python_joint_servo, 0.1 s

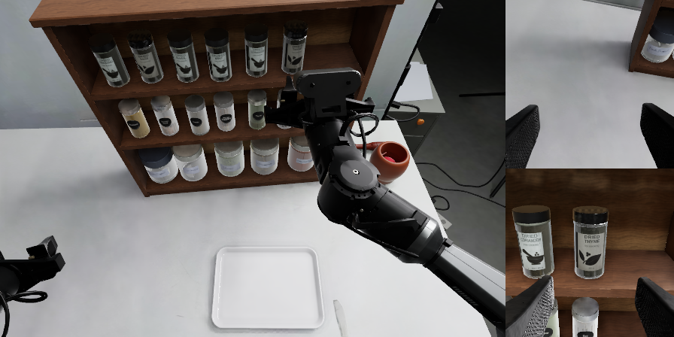R joints 50 84 -81 -81 42 82, 411 -116 450, 100 2 -8, 2 -100 0, 59. L joints 23 41 -54 0 57 0, 207 362 313, 78 18 -60, 23 -97 1, 74. Camera 9 -3 778, 58 -2 -81, -6 -100 -2
right.servo_j([0.868, 1.469, -1.406, -1.419, 0.729, 1.428])
right.gripper.move(0.059)
left.servo_j([0.399, 0.709, -0.934, 0.006, 0.994, 0.003])
left.gripper.move(0.074)

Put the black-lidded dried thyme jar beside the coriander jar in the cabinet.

finish()
